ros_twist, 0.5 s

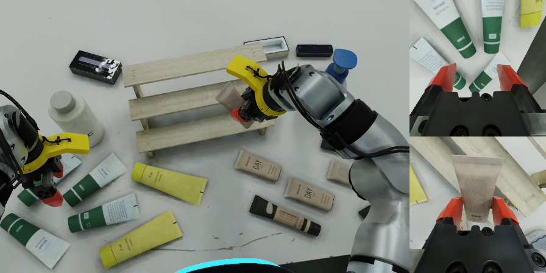R 370 -83 114, 32 38 -87, 77 -63 1, 35. L 263 261 91, -25 -4 -97, -95 -19 25, 56. Camera 83 20 639, 41 -5 -91, -12 -99 0

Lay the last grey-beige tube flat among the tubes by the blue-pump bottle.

right_twist: {linear: {x: -0.099, y: -0.183, z: -0.073}, angular: {x: -0.61, y: 0.52, z: 0.01}}
right_gripper: {position: 0.029}
left_twist: {linear: {x: 0.000, y: 0.000, z: 0.000}, angular: {x: 0.00, y: 0.00, z: 0.00}}
left_gripper: {position: 0.055}
